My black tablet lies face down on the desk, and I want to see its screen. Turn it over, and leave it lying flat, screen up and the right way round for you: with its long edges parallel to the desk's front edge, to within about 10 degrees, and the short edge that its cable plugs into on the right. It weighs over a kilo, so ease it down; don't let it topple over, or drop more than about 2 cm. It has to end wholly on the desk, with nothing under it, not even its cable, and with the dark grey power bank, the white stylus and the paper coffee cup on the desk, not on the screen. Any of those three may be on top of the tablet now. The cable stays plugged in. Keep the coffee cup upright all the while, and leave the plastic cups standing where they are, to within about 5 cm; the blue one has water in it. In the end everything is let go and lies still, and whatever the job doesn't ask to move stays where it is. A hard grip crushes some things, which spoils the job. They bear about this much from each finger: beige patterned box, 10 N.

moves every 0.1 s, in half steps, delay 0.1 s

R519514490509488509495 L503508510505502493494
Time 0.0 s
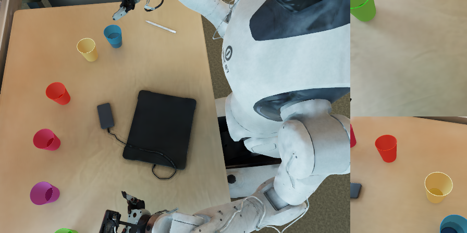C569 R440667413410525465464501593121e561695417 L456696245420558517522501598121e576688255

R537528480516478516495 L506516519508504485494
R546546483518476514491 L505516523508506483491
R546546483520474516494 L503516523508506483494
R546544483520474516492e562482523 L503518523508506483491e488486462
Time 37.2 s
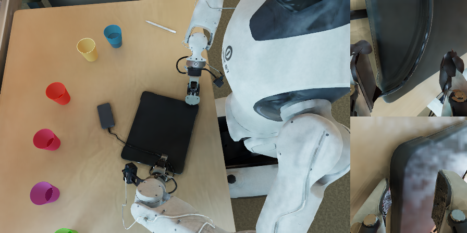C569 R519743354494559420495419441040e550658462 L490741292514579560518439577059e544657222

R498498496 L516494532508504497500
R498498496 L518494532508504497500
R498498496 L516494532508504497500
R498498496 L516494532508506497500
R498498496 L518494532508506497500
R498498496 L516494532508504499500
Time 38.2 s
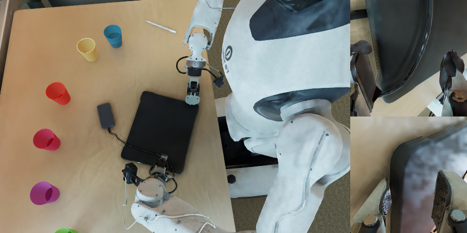C569 R519743354494559420495419441040e550658462 L490741292514579560518439577060e545656222

R495494491 L518494534508504497500
R493490487 L520494537508504499500
R490486485 L520494539508506499500
R488482482 L522492539508506497500
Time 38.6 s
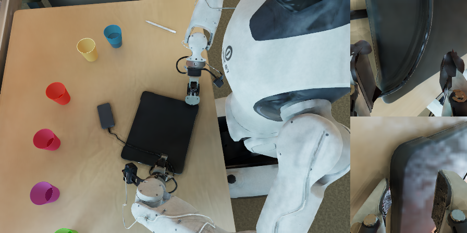C569 R519743354495560420495420440040e550658462 L490741292513579559518439577060e545656222

R486476484490500503500 L522492539508506497508
R484470484483500504500 L522492539508506497500
R484468486481502504500 L520492539508506497500
R484466486477502505500 L520494537508506497500
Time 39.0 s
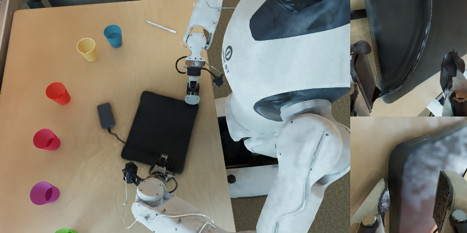C569 R519743354495558418495418442043e550658462 L490741292513579559518439577061e545656222

R484464486475502507500 L520494537508506497500
R483464488473502505500 L520494537508506497500
R484466486477502503500 L520494537508506497500
R486472484487502505500 L520494537508506497500
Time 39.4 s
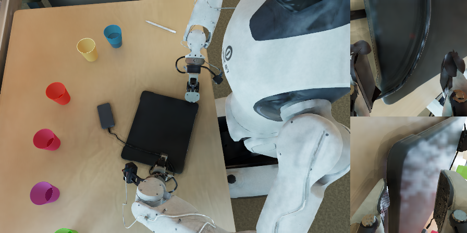C569 R519740355495547412496412453044e550658463 L490741292513579559518439577061e545656222

R486474480491502505500 L520494535508506497500
R486474480491502505500 L520494535508506497500
R486474480492502503500 L520494535508506497500
R488474480492502503500 L520494535508506497500
R488474480492502503500 L520494535508506497500
R486474480491502505500 L520494535508506497500
R486474480491502505500 L520494535508506497500
R488472480492502503500 L520494535508506497500
